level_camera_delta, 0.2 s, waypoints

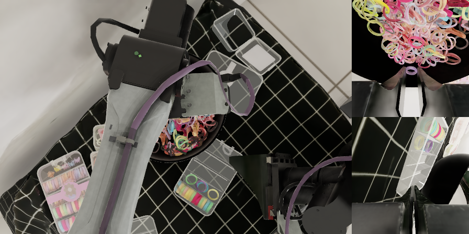R 97 777 51, -81 58 1, -58 -81 -3, 0. L -71 724 144, -3 100 5, 6 5 -100, 17. Camera 792, -1 99 17, 100 1 0

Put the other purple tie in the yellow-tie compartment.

R502505498500498498500 L521459490517488494494
